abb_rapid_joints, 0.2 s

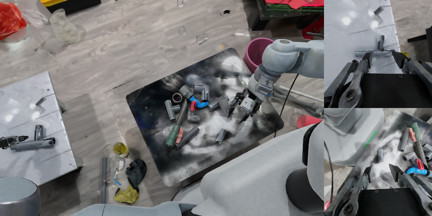R joints 4 17 -52 129 17 -15 -74, 208 -133 382, -27 39 -88, 82 57 0, 47. L joints 135 32 -40 -31 -95 20 74, 500 653 390, 26 -31 -92, -31 -92 22, 53. Camera 132 226 1215, 28 -13 -95, -44 -90 0
T_ROB_R: MoveAbsJ [4.3,17.3,-51.6,129.0,16.8,-14.9,-73.9], vmax, fine, tool0;
T_ROB_R: g_MoveTo 46.9;
T_ROB_L: MoveAbsJ [135.2,32.0,-40.3,-30.9,-94.6,19.9,73.5], vmax, fine, tool0;
T_ROB_L: g_MoveTo 52.9;

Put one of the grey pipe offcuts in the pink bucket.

T_ROB_R: MoveAbsJ [4.6,17.2,-51.9,129.0,16.9,-14.9,-73.9], vmax, fine, tool0;
T_ROB_R: g_MoveTo 46.8;
T_ROB_L: MoveAbsJ [135.1,31.9,-40.2,-30.9,-94.6,19.9,73.5], vmax, fine, tool0;
T_ROB_L: g_MoveTo 54.3;
